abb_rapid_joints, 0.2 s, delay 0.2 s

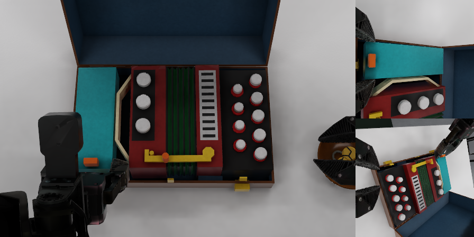R joints 3 -40 -2 -126 0 40 75, 386 -189 155, 21 70 -68, 96 -28 0, 29. L joints -65 56 -107 -128 103 -7 71, 388 152 54, 57 2 -82, 5 -100 1, 64. Camera 159 0 861, 36 2 -93, 3 -100 -1
T_ROB_R: MoveAbsJ [2.9,-40.3,-2.4,-125.7,0.1,40.3,74.5], vmax, fine, tool0;
T_ROB_R: g_MoveTo 28.8;
T_ROB_L: MoveAbsJ [-64.8,56.4,-107.1,-128.4,102.7,-6.7,71.1], vmax, fine, tool0;
T_ROB_L: g_MoveTo 64.0;

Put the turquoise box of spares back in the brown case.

T_ROB_R: g_MoveTo 29.7;
T_ROB_L: MoveAbsJ [-63.8,55.6,-107.6,-126.8,101.9,-7.3,70.3], vmax, fine, tool0;
T_ROB_L: g_MoveTo 49.7;
